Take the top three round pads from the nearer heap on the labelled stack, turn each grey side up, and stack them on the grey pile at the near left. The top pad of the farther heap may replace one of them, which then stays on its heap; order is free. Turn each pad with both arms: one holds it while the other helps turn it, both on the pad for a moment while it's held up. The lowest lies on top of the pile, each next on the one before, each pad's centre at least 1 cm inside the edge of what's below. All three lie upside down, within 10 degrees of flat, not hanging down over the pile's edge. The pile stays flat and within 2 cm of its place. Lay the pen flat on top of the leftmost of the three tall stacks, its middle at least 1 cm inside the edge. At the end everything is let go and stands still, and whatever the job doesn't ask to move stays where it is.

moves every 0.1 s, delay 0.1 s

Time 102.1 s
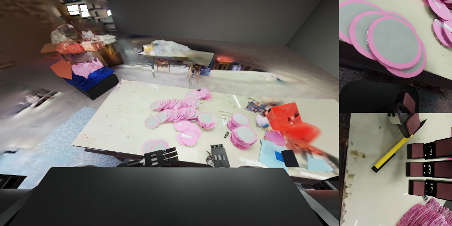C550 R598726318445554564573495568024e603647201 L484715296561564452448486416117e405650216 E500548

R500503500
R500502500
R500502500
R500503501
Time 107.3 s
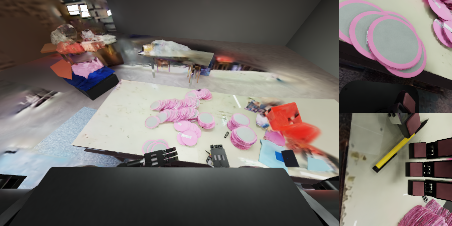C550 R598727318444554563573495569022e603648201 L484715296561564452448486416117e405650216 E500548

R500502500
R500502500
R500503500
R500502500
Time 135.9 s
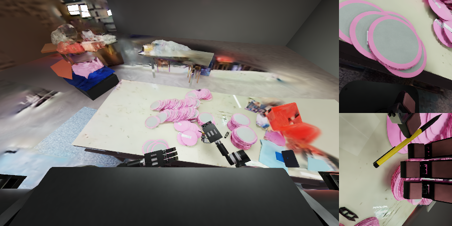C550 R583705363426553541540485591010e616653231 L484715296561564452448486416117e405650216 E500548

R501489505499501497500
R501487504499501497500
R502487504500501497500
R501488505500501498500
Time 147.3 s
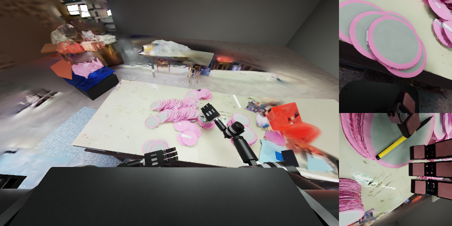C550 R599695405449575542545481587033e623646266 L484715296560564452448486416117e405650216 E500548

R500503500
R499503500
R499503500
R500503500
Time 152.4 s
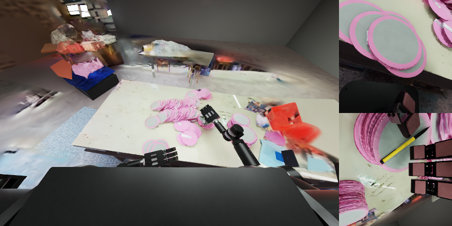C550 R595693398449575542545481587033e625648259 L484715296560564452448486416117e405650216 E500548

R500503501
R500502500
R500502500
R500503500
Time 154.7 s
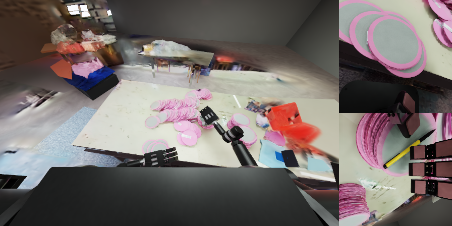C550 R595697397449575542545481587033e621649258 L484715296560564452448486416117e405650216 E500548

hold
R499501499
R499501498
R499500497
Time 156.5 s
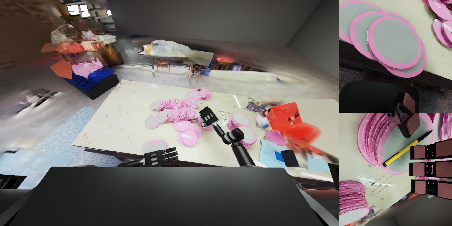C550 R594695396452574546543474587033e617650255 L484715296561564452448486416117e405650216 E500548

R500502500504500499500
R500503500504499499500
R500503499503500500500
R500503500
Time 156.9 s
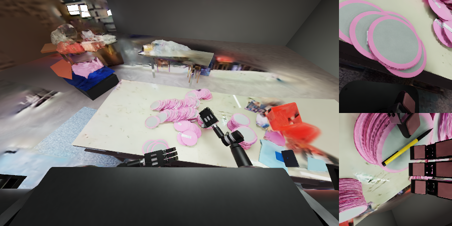C550 R594695396454572551541467585033e613650255 L484715296560564452448486416117e405650216 E500548

R500503500
R500502500
R500502500
hold
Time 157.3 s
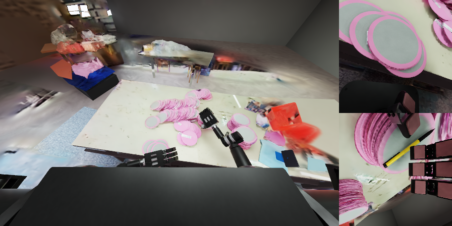C550 R594697396454572552542466584033e612650255 L484715296560564452448486416117e405650216 E500548

hold
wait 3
R500501499
R499501498
R499501498
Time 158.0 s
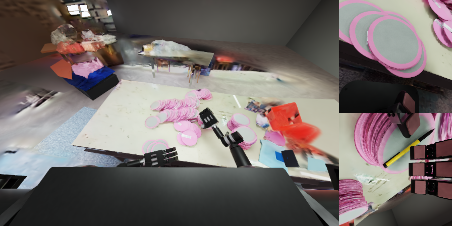C550 R594697396453572552542466584033e612650255 L484715296560564452448486416117e405650216 E500548

R499501498
R499501498
R499501497
R499501497
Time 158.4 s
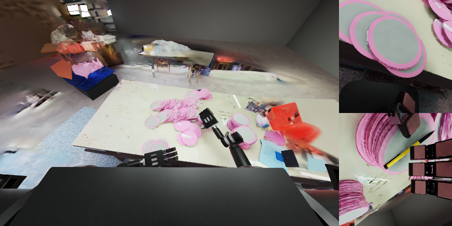C550 R594697395453572552542466584033e612650255 L484715296560564452448486416117e405650216 E500548

R499501499
R499501499
R499501498
R499501497
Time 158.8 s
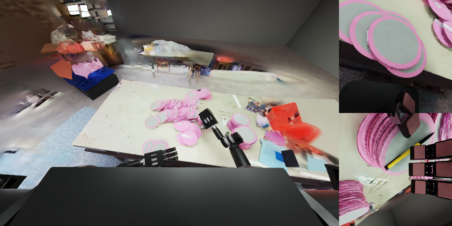C550 R593697394453572552542466584033e611650254 L484715296561564452448486416117e405650216 E500548

R499501497
hold
hold
hold
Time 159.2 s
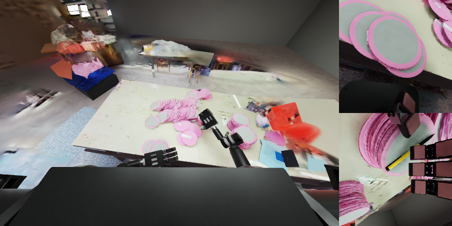C550 R593698393453572552542466584033e612651253 L484715296560564452448486416117e405650216 E500548

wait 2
R500495499
R499489498
R499487497
R499487497
R499492498
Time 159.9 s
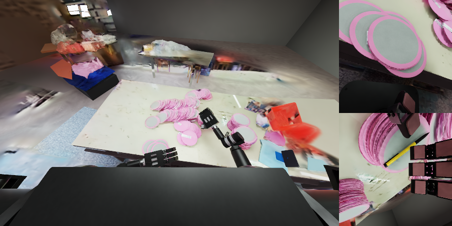C550 R592693393453572552542467584033e613651251 L484715296561564452448486416117e405650216 E500548

R499492497
R498489495
R498488495
R498488495
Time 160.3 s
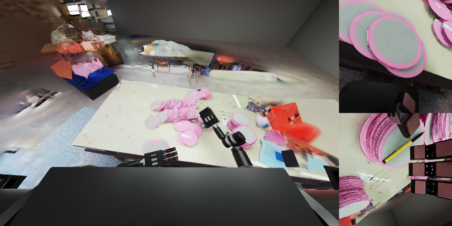C550 R592688391453572552542467584033e615652248 L484715296561564452448486416117e405650216 E500548

R498487495
R498487496
R498488496
R499493497
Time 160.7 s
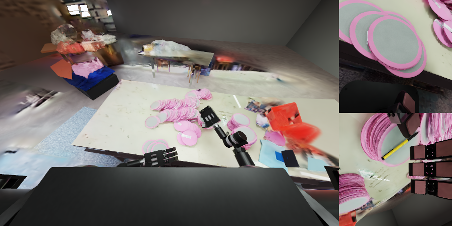C550 R590682389453572552542467584033e619652246 L484715296561564452448486416117e405650216 E500548

hold
hold
hold
hold
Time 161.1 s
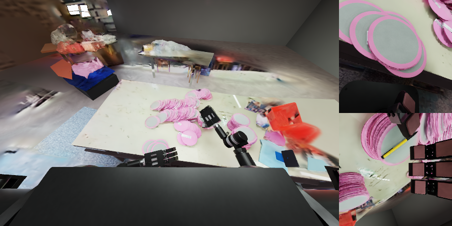C550 R590682389453572552542466584033e621652245 L484715296561564452448486416117e405650216 E500548

hold
hold
hold
hold
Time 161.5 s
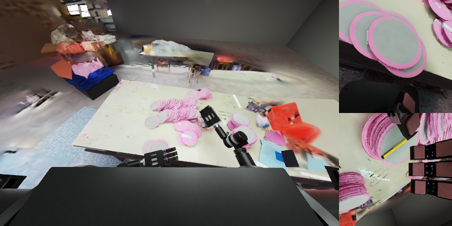C550 R591682389453572552542466584033e621652245 L484715296561564452448486416117e405650216 E500548

hold
hold
hold
hold
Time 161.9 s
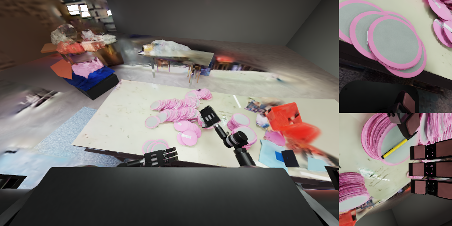C550 R591682389453572552542466584033e621652245 L484715296561564452448486416117e405650216 E500548

hold
hold
hold
hold
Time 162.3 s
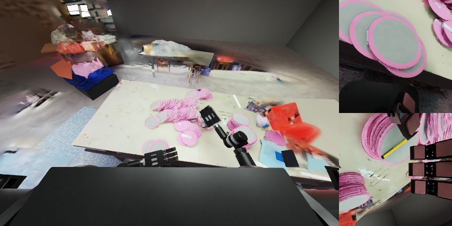C550 R591682389453572552542466584033e621652245 L484715296561564452448486416117e405650216 E500548

done
